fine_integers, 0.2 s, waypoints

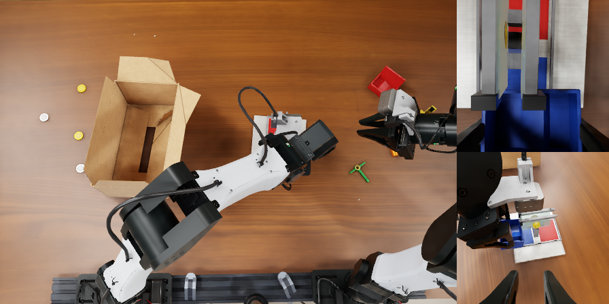R 300 -245 200, 25 78 -57, 95 -31 0, 20. L 287 -108 49, 35 -13 -93, -9 -99 11, 60. Camera 32 32 908, 30 -1 -95, -2 -100 0
29960,-24466,19964,-19250,-14016,-10090,2031,28745,-10807,4876,29656,-1000,5433,5976

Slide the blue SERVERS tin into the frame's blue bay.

29985,-24459,19989,-19249,-14017,-10090,1966,30384,-10216,3713,29950,-1289,5677,4792
